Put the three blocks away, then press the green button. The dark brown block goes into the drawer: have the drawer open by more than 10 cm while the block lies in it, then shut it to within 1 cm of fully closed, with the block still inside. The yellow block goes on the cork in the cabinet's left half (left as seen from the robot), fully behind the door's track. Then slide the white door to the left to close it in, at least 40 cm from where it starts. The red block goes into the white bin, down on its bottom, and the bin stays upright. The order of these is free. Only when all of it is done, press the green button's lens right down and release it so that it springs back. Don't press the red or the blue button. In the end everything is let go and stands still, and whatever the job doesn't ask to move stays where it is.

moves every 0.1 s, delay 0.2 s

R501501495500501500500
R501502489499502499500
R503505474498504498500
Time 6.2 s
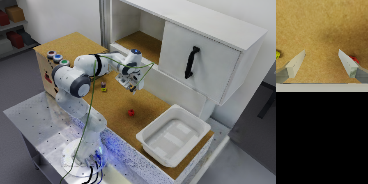C541 R505770564493599507568510427079e432679472

R504506464497506498500
R506509450497508497500
R507511444497509497500
R505511447497508497500
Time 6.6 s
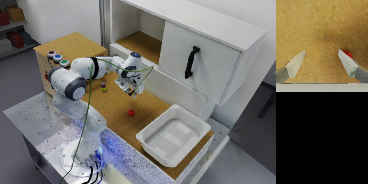C541 R507772553495600504563507422079e427681468

R504509457497507497500
R503505474498504498500
R502503483499503498500
R501501493
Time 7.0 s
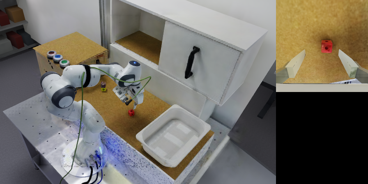C541 R509776533499600500554501416079e417686462

R501500497
hold
hold
R500507500
